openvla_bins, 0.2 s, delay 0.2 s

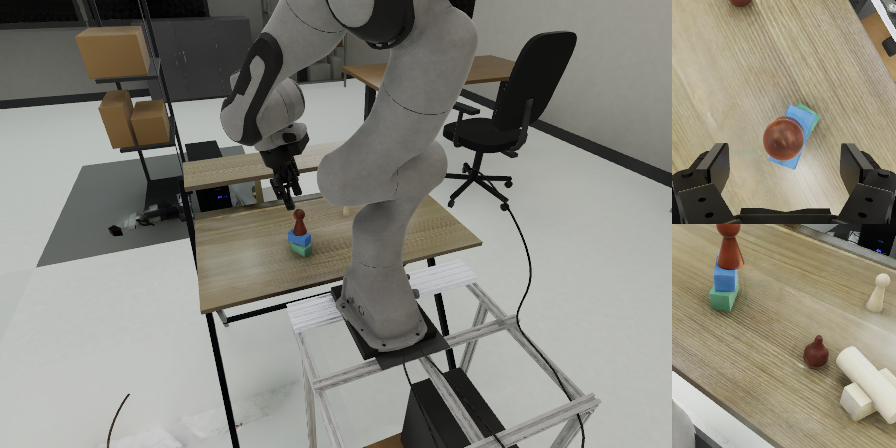R -111 -68 975, 27 81 51, -16 56 -81, 66. Camera 663, 0 -82 -57

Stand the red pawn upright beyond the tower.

128 128 128 128 128 128 198
